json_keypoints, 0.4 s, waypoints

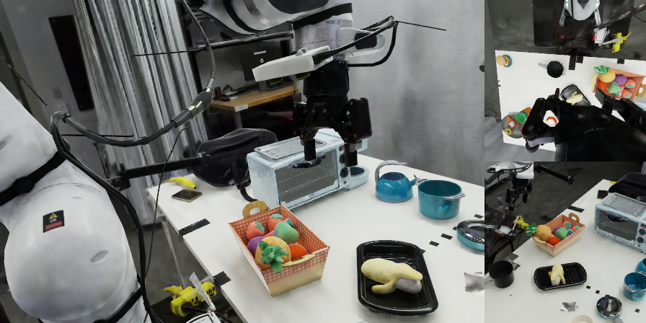R 392 -12 374, -16 -10 -98, -6 99 -9, 88. Camera 39 -414 589, 41 85 -33, 86 -48 -18
{"arm": {"points": [410.3, -0.4, 492.4, 394.6, -65.5, 379.1, 388.4, 41.7, 369.7]}}

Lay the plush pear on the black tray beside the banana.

{"arm": {"points": [414.3, 39.2, 467.2, 400.3, -23.8, 352.6, 396.3, 83.7, 344.7]}}
